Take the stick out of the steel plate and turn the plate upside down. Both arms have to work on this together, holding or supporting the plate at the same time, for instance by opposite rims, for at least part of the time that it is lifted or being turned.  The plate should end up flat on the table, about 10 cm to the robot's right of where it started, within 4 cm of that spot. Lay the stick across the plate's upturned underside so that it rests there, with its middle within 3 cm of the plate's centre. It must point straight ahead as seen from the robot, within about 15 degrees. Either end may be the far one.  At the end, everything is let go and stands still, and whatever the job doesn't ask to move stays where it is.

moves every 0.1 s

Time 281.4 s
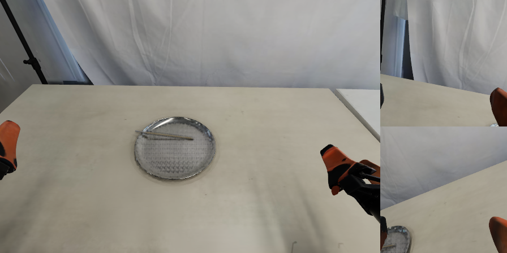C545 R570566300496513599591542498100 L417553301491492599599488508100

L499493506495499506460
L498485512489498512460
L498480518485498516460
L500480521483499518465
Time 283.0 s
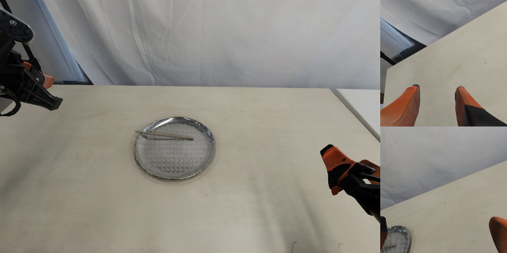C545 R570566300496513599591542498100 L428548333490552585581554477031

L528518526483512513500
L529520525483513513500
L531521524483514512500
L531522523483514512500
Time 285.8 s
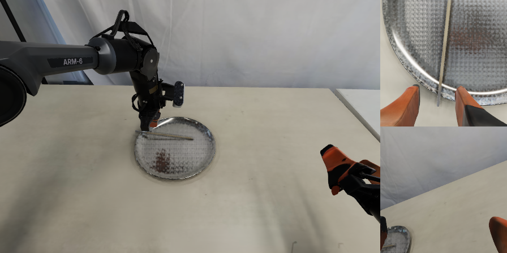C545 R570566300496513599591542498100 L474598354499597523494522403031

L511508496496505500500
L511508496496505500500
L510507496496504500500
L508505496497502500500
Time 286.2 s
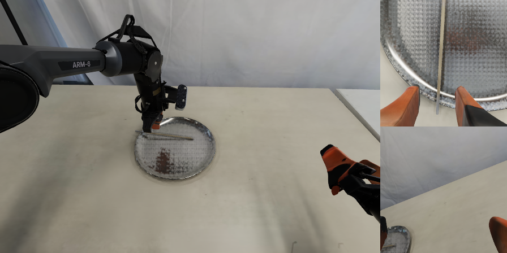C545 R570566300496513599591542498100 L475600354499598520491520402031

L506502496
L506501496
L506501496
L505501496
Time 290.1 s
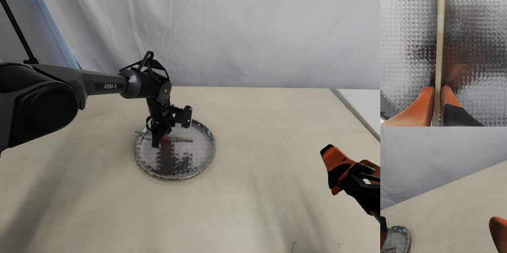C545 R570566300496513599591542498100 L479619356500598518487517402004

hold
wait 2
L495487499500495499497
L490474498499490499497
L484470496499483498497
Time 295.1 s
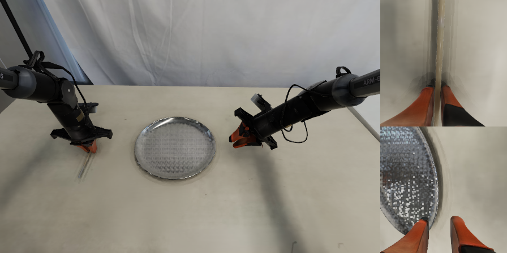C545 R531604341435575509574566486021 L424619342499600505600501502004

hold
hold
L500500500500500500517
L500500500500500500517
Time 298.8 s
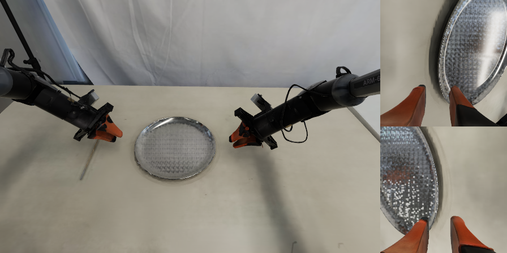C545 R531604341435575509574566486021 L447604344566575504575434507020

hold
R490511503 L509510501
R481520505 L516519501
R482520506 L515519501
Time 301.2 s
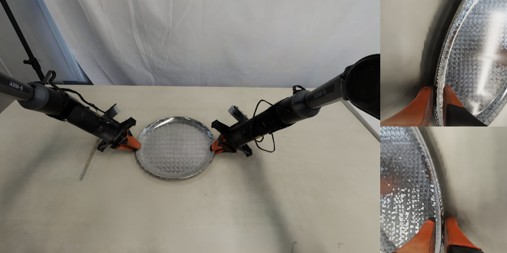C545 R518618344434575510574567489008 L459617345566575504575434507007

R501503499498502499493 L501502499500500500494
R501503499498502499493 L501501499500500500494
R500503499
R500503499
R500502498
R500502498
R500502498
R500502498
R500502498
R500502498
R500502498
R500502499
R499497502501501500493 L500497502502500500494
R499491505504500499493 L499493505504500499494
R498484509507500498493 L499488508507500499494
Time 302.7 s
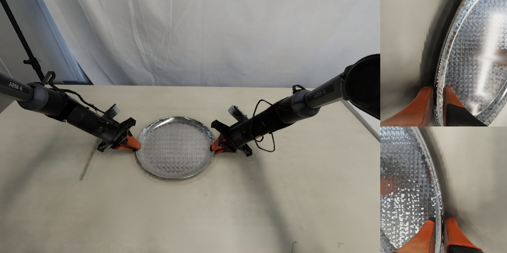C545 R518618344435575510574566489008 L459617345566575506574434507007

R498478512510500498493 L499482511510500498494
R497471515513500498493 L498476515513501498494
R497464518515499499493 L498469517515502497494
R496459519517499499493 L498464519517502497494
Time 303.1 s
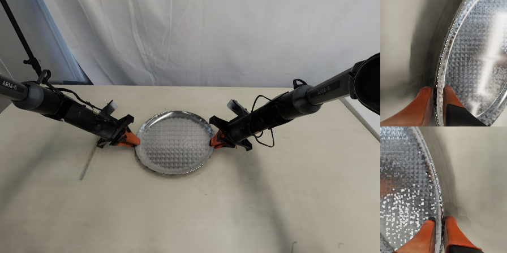C545 R517613347438577517577564494008 L459614348567573513573432502007

R496457520518499499493 L499462519517502497494
R496455520519499498493 L498460519518502496494
R496453519519498498493 L499459519519502496494
R496451519520498498493 L499457518520502496494
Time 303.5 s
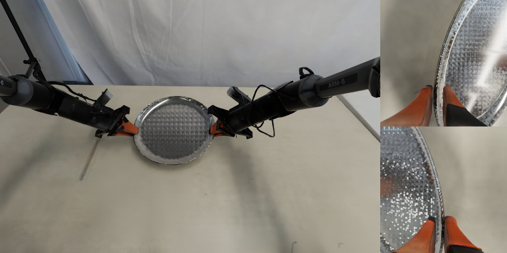C545 R517604351440575528579561502008 L458606353569568523571430492007

R496450519521498498493 L499455518520502496494
R496449518522498497493 L499454518521502496494
R496448517522498497493 L499453517521503495494
R496446516522498496493 L500453516521503495494
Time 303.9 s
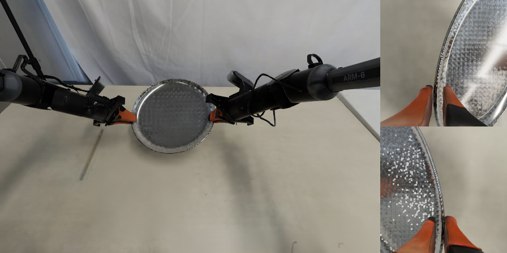C545 R516593356443572541581557512008 L457597358571561534569431480007

R497446515522497496493 L500452515521503495494
R497445513523497496493 L501451514521503495494
R497445512523497496493 L501450513521503495494
R497446510522497495493 L501450512521504495494
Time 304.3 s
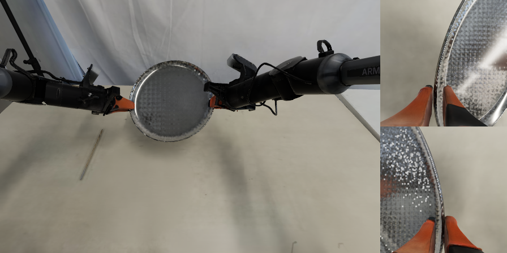C545 R515582359446566553583551520008 L456588362573552544566432468007

R498446508522498495493 L502450511521504495494
R498444505524497493493 L501453507521504494528
R499442503527496490493 L500454503522504494528
R501449501527494486493 L489463489513501500520
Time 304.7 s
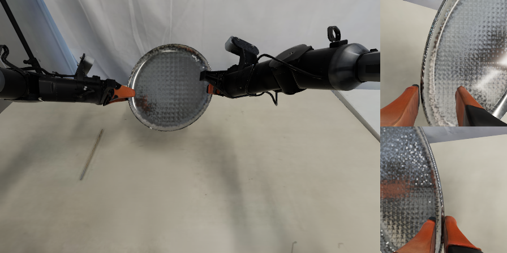C545 R513570359449558564586543529007 L456579364576541551564437456033

R504458499527493482494 L478472477503498506500
R505469500521494485494 L481478479500498506500
R508474501520494484495 L488494479493500508490
R505469499521493484495 L493511478486500510490
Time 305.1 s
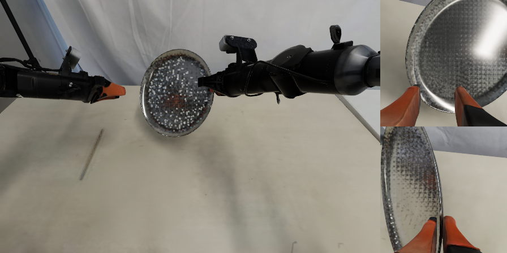C545 R514568359455556570589523539006 L452575358572548550569441458027

R505464498524492482495 L492520475482500512495
R504464497525492480495 L492522473481499514500
R505467496525492480495 L488522473482498515500
R505468497525492479495 L485521474483497516500
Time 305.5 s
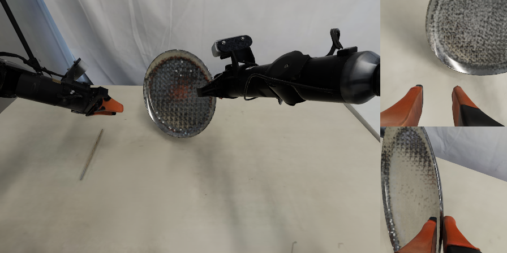C545 R514566356459552575587499549006 L450584349563567538577444471025

R506470497524492479495 L480521476484496517500
R506470497524492479495 L477520477485494519500
R507470497525492479495 L473519480488493520500
R507471497525492479495 L469517482490492521500
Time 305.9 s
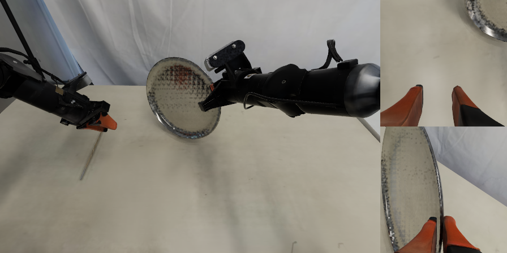C545 R514566354462547579580473554006 L445592340547584526588456483025

R507472497525492479495 L465515486493491522500
R506472497525492479495 L463513489495490523500
R506473497524492479495 L461511493498489523500
R506476496524492478495 L460509497500489523500
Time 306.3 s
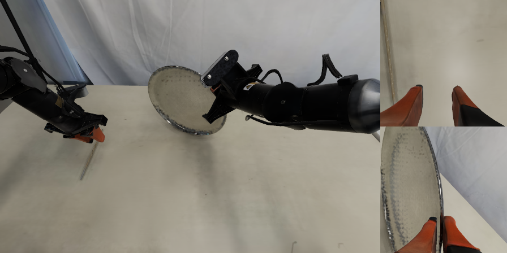C545 R515566352463541583569452554006 L437598336526594522596475492025

R506479495524492477495 L460505502504489523500
R507482495523491477495 L460502506507489523500
R507484494522491477495 L471498508507492516500
R506486493522491477495 L482494507506495509500
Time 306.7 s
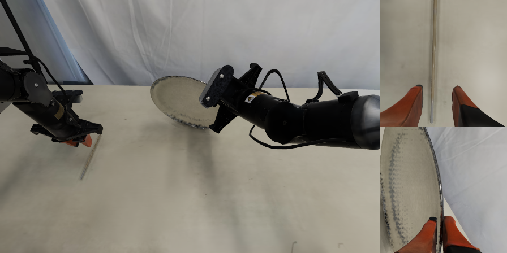C545 R516566349463533587550429549006 L425602336500597526600499501025

R506488492522491476495 L491492506504497503500
R506490491522491476495 L494492505504498501500
R506492491521491477495 L495492505503498501500
R506492492519492479495 L495492505503498501500
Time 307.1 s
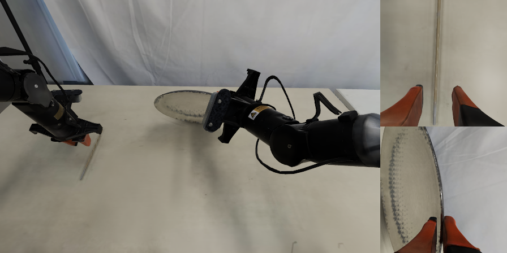C545 R517568345461527588529413540006 L425602336499596527600501502025

R505490494516493482495 L495493504503498501500
R505490496514495485495 L496495504
R505491497513496486495 L497496503
R506491497513496487495 L498498502
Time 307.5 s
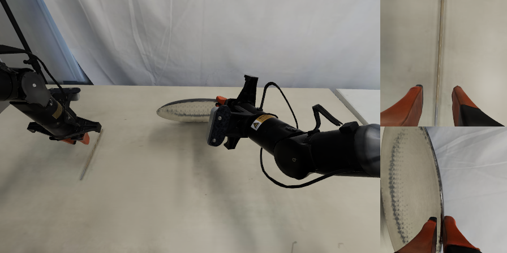C545 R517570343458524587516407533006 L424601336498596529600501502025

R505491497513496487495 L499499502
R505491498512496488495 L499499502
R505490501510498491495
R505488503509499493495
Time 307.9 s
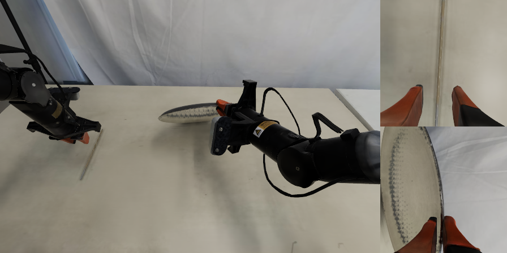C545 R517571341456523587508405529006 L424600337498596529600501503025

R505487504508500494495
R505487504507500495495
R505487504507500495495
R505487504507500495495
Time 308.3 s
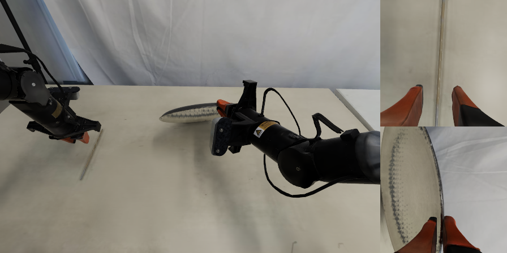C545 R518571341457523587506404528006 L424600337498596529600501503025

R504488504506500496495
R501488503505500498495
R500489501504500500495
R499490501504500501495
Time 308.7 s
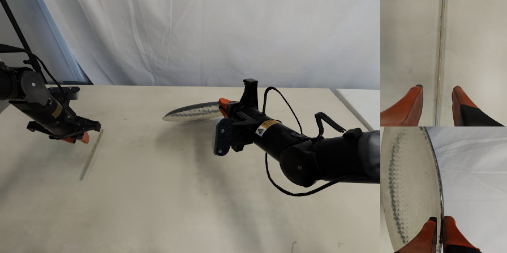C545 R519570342457522588502403525006 L424600337498596529600501503025

R499492501
R499494501
R499495501
R499497501
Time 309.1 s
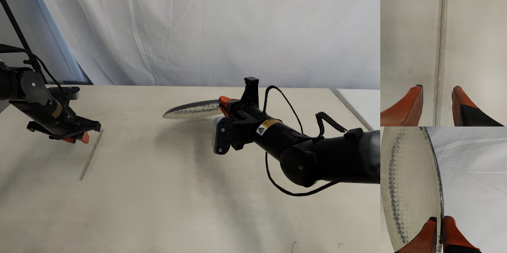C545 R519569342457520588503403524006 L424600337498596529600501503025

R499498501
R499498500
hold
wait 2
R501505494504496493495 L500511503499501500494
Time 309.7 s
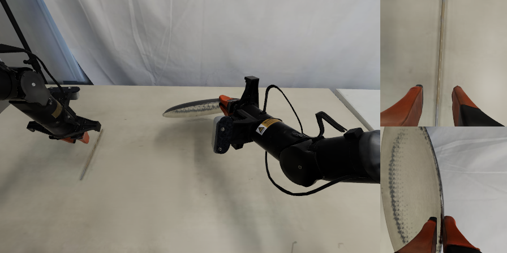C545 R519569342457519588503403522006 L424600337498596529600501503023

R501510488508493487495 L500521507499501500494
R506521479504494487495 L500529510499502500500
R511532474499496490495 L500531509
R512532477495498494495 L500526505499502500500
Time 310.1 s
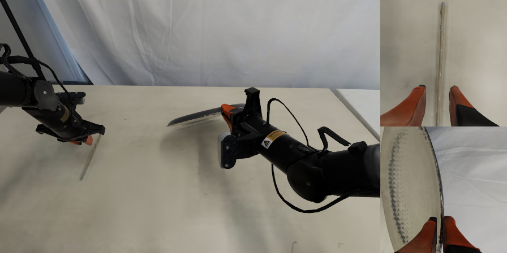C545 R520572337455519587493402517006 L424606341498595530600502502019

R511533477494499495514 L501527504499502499500
R511539476492499495509 L501530503
R510539479491499495505 L502526501498502499500
R511545481488500494517 L502523499
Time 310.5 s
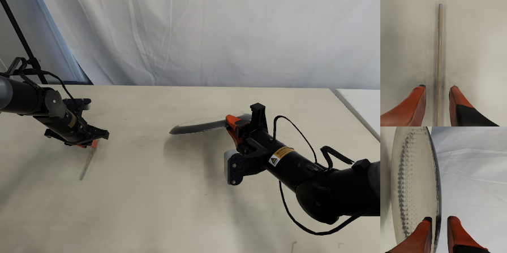C545 R523578331454521586490402518019 L424614344499595531600502499019

R511549481487500493517 L502521498
R510554482485500492527 L501519498
R510555483485500492519 L501516497
R508552486485500493527 L501511495
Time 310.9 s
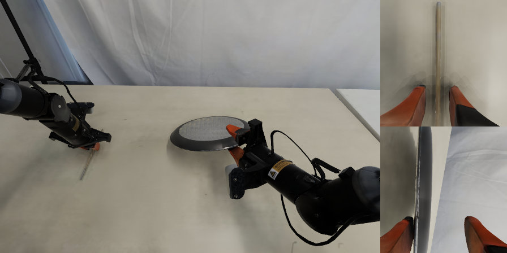C545 R525587328455529585486404525049 L424618345499595531600502498019

R508550488485500493519 L501508495
R506546490486500493525 L501507494
R504542491487500493517 L501507494
R504537492488500494519 L501506494
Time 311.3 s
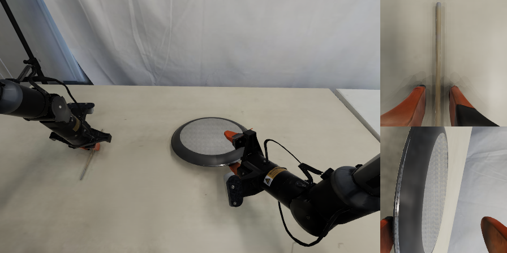C545 R525598327457539582481408534086 L424619345499595531600502498019

R503533494490500495512 L501506494
R503530494490500496510 L501505494
R503527494491500496505 L501504495
R506523487490500495500 L501502497499500500481
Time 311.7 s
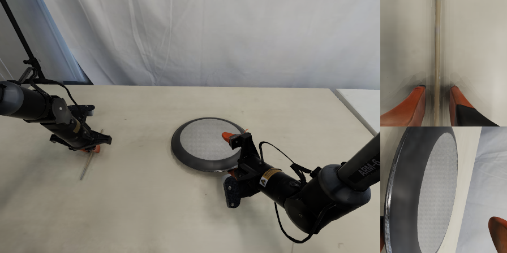C545 R525602328458542580480409537098 L424620344499596529600501499019

R509520481489499495500 L500501499500500500481
R515517473486500493500 L500500500500500500495
R519515465483500491500
R515502468486499494500
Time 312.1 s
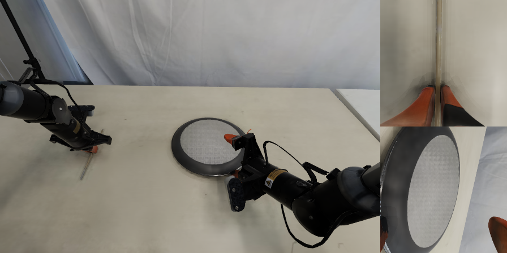C545 R526601325458546578479411541099 L424620344499596529600501499004

R511491475490499497500
R508488480493499499500
R507499482493499498500
R507490480494498500500 L500482500
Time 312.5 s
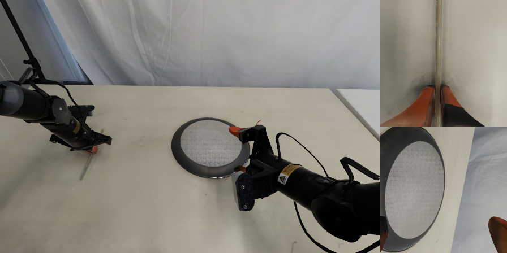C545 R527589321455543578482410539099 L424620343499596529600501499004

R507476477496498502500 L500464500
R506486480495498501500 L500467500
R506505485493499498500 L500475503
R505520489491500495500 L500487504
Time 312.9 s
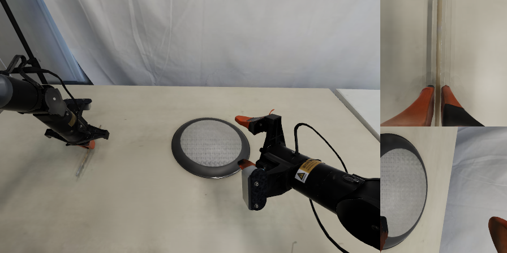C545 R527579318452538579487408536099 L424614343500596528600500499004

R505523491491500495500 L499491503
R505523492492500495500 L499491504
R505522492492500495500 L499491504
R504520492493500496500 L499492503
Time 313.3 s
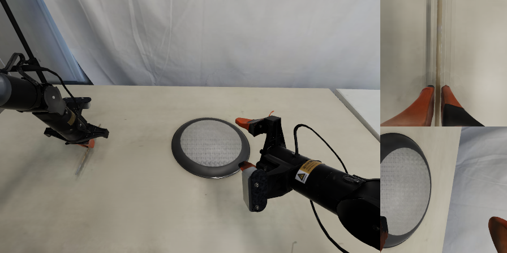C545 R528580317452541578485409538099 L424612343500596528600501499004

R504517494494500496500 L499495502
R503512496496500497500 L500498501
R502506499
R501502500
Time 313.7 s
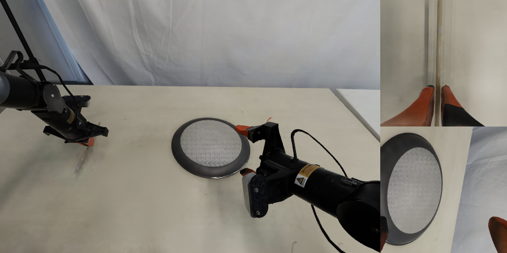C545 R528584315453545576483411542099 L424611343500596529600501499004

hold
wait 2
L514495501
L528490502500499499498
L539486502
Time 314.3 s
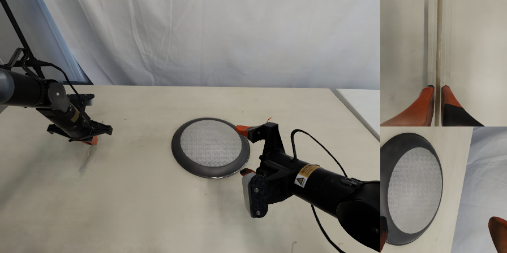C545 R528584315453545576483411542099 L427610344499596529600501499004

L531489501
L532493501500500499498
L536496501
L543496502500500499498
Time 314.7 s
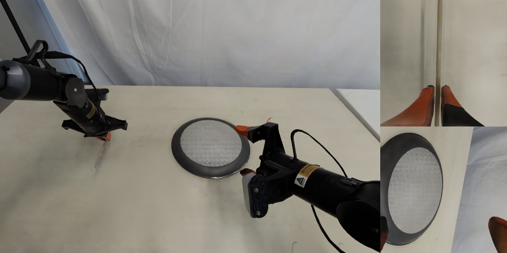C545 R528584315453545576483411542099 L440606345500595530600500500004

L534499501
L534503500
L537505500497499500498
L543505500
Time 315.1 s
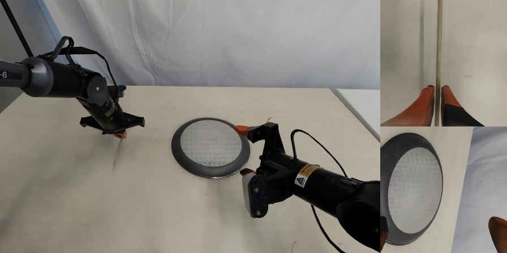C545 R528584315453545576483411542099 L452604347501595531600499501004

L534505499
L534506499
L536507500498500500498
L543507500
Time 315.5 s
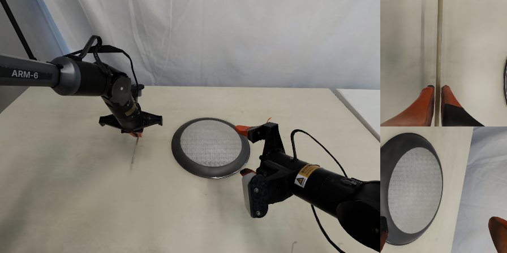C545 R528584315453545576483411542099 L464604348501595530600498501004

L534507499
L534507499
L536507499499499500498
L542508500
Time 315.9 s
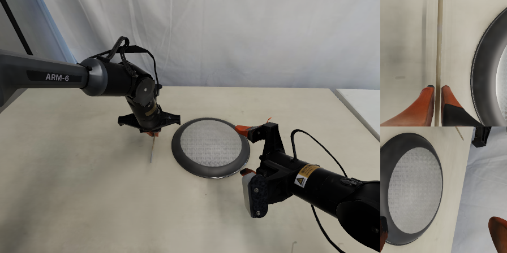C545 R528584315453545576483411542099 L476604348502595531600497502004

L533507499
L533508499
L536509499
L542510499
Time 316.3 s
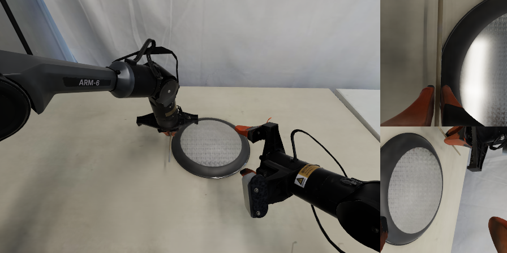C545 R528584315453545576483411542099 L488605350502595531600497502004

L534509498
L533510498498500501498
L535511499
L541512499
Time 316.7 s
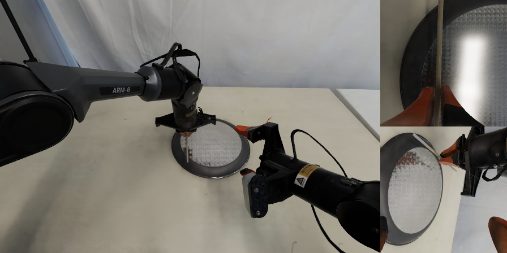C545 R528584315453545576483411542099 L500606350502595531600497503004

L533511497
L529513497498500501498
L526514498
L525515499499500500498
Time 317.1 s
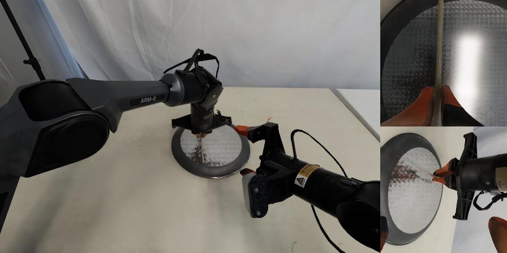C545 R528584315453545576483411542099 L510608351503595530600496503004

L522515497
L519513497
L515512497
L512511497
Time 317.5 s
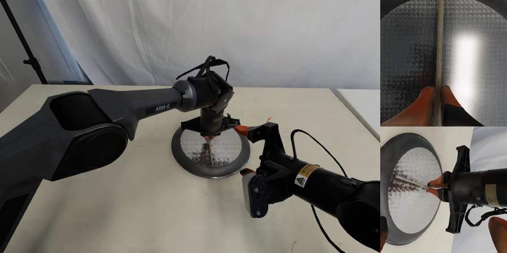C545 R528584315453545576483411542099 L516611351504595531600495503004

L508509496
L504511496
L502513496
L501516497
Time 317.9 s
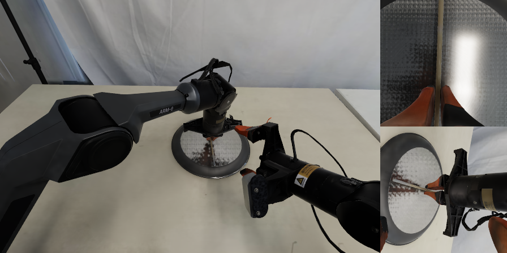C545 R528584315453545576482411542099 L517612351503595530600496504004

L501516497
L502515497
L502513497
L502512497
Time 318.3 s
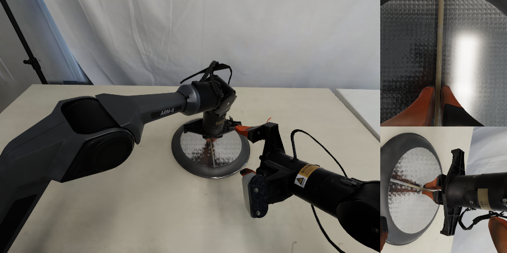C545 R528584315453545576482411542099 L517613351503595530600496504004

L501511497
L501511497
L501511497
L502510497
L501509497
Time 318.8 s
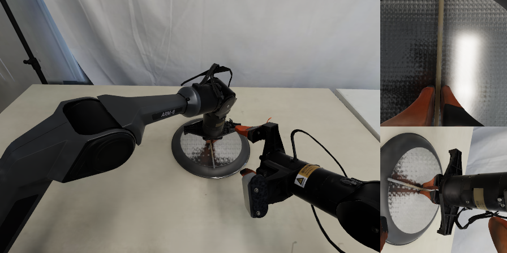C545 R528584315453545576482411542099 L517615351503595530600496503004

L501506498
L501502499
hold
hold
L500501499500500500518
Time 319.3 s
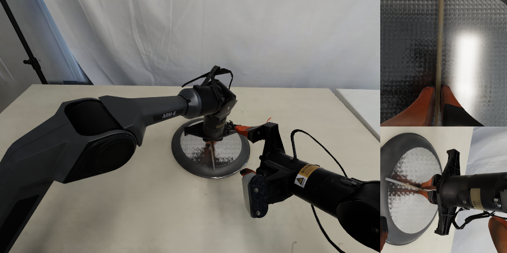C545 R528584315453545576482411542099 L518615351503595530600496503006

L500501499500500500518
L500501499500499500511
L497502499
L497502499
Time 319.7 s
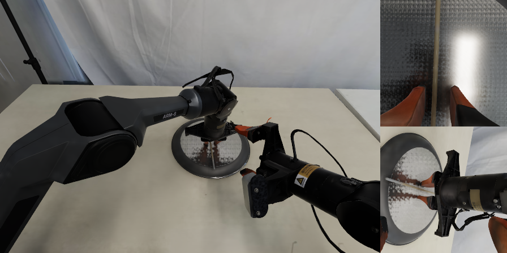C545 R528584315454545576483411542099 L518615351503595531600496503020

L497501499
L491483497501500502500
L485465494502500503500
L473456489504500503500
